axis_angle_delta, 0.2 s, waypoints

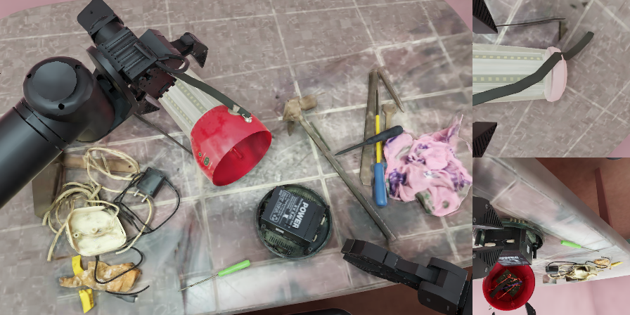R 240 -156 62, 53 72 -44, 30 33 90, 24. L 577 117 124, 29 -17 -94, 52 -79 31, 107. Camera 155 59 761, 38 -5 -92, -12 -99 0

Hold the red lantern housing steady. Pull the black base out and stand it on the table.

right position: -0.1 -0.5 0.4; rotation: -0.75 -0.40 -0.53 0.6; gripper: 2.4
left position: 0.0 -0.1 0.4; rotation: -0.10 -0.71 -0.69 0.5; gripper: 10.8
